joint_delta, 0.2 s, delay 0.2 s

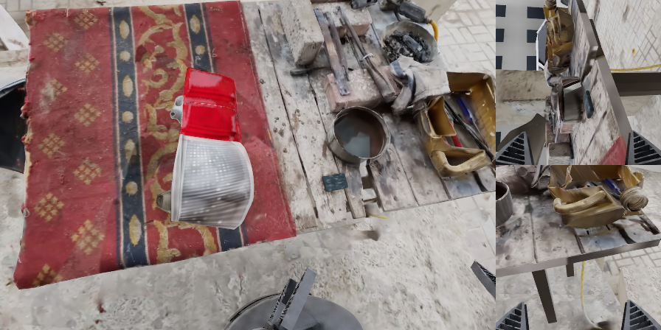R joints -76 16 15 -129 -62 -78 47, 325 -395 107, 74 -22 -64, -29 -96 0, 89. L joints 61 39 39 -78 51 -27 2, 414 23 92, 66 -73 -20, -14 15 -98, 93. Base. Camera 461 176 715, 32 -18 -93, -26 -96 9

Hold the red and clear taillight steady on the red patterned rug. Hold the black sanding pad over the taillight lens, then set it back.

R500500500500500500500501 L500500500500500500500501 B516512514
